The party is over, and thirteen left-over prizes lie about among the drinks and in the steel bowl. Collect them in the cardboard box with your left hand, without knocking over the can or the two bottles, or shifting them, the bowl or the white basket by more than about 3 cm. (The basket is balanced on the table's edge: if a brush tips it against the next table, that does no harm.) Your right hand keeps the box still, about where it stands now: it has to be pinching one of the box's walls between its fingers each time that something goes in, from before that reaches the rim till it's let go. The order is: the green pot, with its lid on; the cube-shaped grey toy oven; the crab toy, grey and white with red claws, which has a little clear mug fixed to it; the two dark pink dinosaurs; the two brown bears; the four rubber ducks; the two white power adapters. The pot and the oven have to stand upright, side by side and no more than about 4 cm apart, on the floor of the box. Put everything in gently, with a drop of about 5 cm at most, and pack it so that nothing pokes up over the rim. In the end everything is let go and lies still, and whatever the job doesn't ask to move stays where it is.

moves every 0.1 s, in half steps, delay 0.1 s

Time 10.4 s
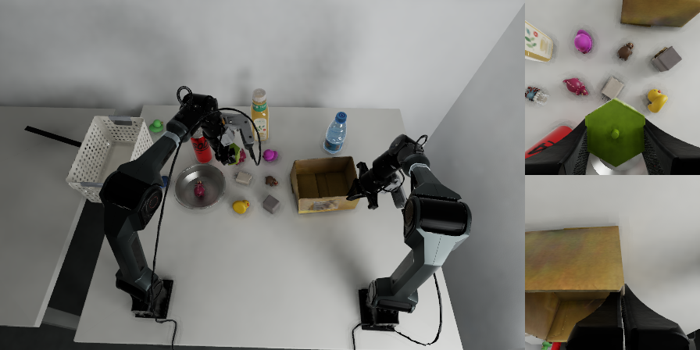C558 R561714363459591497506499400004 L474693389524597510526503403048

R497500493 L584484501506502493490
R497500495 L584484501508502492490
R497498495 L585484503510502490490
R497498495 L587484503510502490490
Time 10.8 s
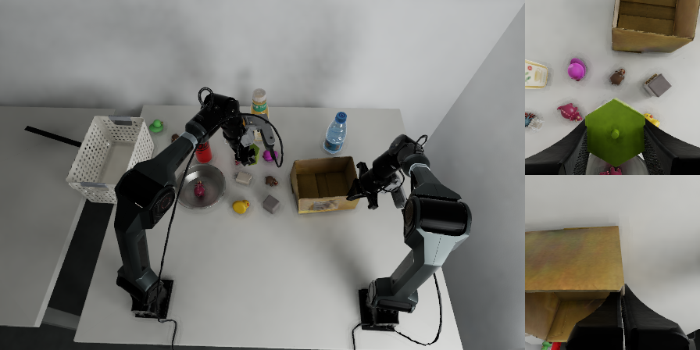C558 R561714363459591497506499400004 L486692388527596510524504403048

R499498496 L591482506513500489490
R499498496 L589484504513500489490
R499498496 L582484502513500489490
R497498495 L561484504512500491490
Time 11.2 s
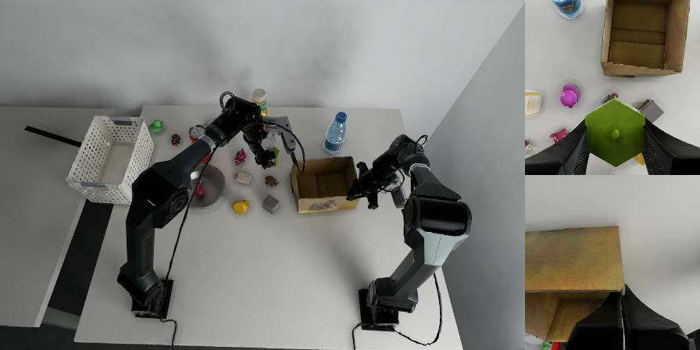C558 R561714363459591497506499400004 L502693386531594511521505402048

R497498495 L550484507512500491490
R499500496 L543482508512500491490
R499500494 L541482509512500491490
R499500494 L537480508512498492490
